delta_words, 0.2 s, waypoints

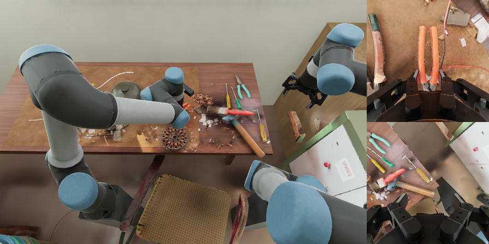R 437 646 474, 1 100 -1, 77 -2 -64, 85. L -33 923 592, 0 100 0, 71 0 -70, 35. Camera 960, 0 86 50, 100 0 0

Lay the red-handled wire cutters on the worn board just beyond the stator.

R right 0 L right 2 down 17 tipaway 0 close 35
